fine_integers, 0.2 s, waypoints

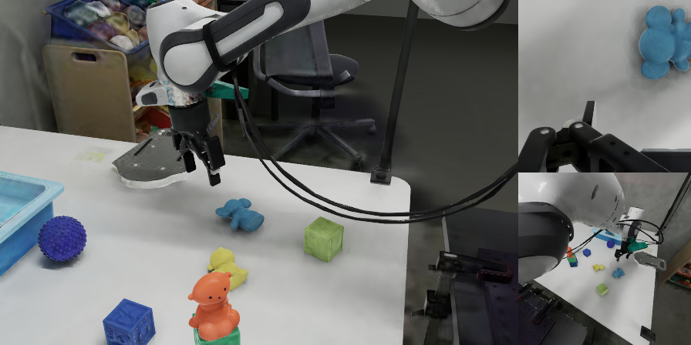R 660 -314 99, -14 0 -99, -78 62 12, 87. Camera 333 551 644, 21 -84 -50, -97 -24 0
65962,-31373,9901,13132,-27112,-1007,8732

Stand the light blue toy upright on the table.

66023,-31906,9694,9547,-28478,-720,8793
